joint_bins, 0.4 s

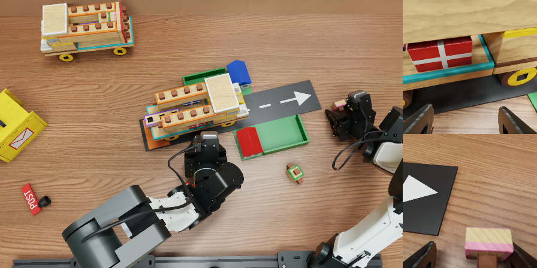R joints -30 117 44 29 -42 -32, 414 -359 19, 81 31 -50, 36 -93 -1, 57. L joints -55 103 33 29 -49 -33, 307 22 65, 90 1 -43, 1 -100 0, 54. Camera 31 40 899, 34 -1 -94, -2 -100 0

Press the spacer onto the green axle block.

131 132 131 129 130 131 152 128 128 128 128 128 128 148
